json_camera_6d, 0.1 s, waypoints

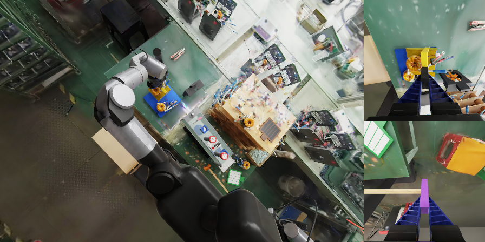R 436 632 919, -36 26 89, 62 79 2, 18. L -139 -227 902, -6 1 100, 75 -66 5, 18. Camera 1058, 16 -10 -98
{"right": {"position": [0.436, 0.632, 0.919], "rotation": [0.696, -0.563, 0.446, 0.619, 0.785, 0.024], "gripper": 0.018}, "left": {"position": [-0.139, -0.227, 0.902], "rotation": [-0.661, -0.749, -0.031, 0.748, -0.662, 0.047], "gripper": 0.018}}

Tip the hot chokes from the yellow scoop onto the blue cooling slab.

{"right": {"position": [0.424, 0.627, 0.925], "rotation": [0.703, -0.550, 0.451, 0.627, 0.779, -0.028], "gripper": 0.000}, "left": {"position": [-0.145, -0.224, 0.904], "rotation": [-0.651, -0.758, -0.039, 0.758, -0.652, 0.003], "gripper": 0.000}}
